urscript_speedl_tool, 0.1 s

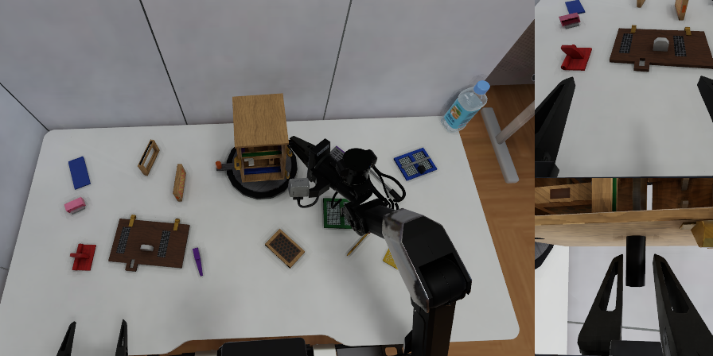R 59 729 428, -69 14 71, -2 -98 18, 24. L -344 778 32, -6 15 99, 100 4 6, 97. Camera 879, -1 91 42, 100 1 0

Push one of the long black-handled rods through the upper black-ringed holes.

speedl(in_tool([0.003, -0.002, 0.004, 0.00, 0.00, 0.00]), a=5) # right
rq_move(188) # right
speedl(in_tool([0.000, 0.000, 0.000, 0.00, 0.00, 0.00]), a=5) # left
rq_move(0) # left
